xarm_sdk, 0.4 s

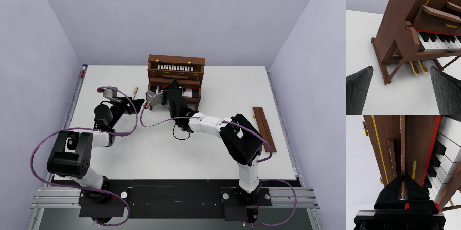R 462 9 217, 95 27 -14, -15 3 -99, 5. L 403 188 169, 88 -48 2, -44 -79 44, 81. Camera -159 19 971, 51 -1 -86, 1 -100 1
right.set_servo_cartesian([462.1, 9.4, 216.6, -98.1, 3.7, -74.9])
right.set_gripper_position(44)
left.set_servo_cartesian([403.1, 188.2, 169.2, 87.1, -64.0, 64.2])
left.set_gripper_position(738)

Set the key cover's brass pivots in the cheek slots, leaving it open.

right.set_servo_cartesian([463.2, 8.6, 219.0, -104.1, 5.2, -74.5])
right.set_gripper_position(0)
left.set_servo_cartesian([403.2, 188.2, 169.4, 87.1, -64.0, 64.2])
left.set_gripper_position(742)
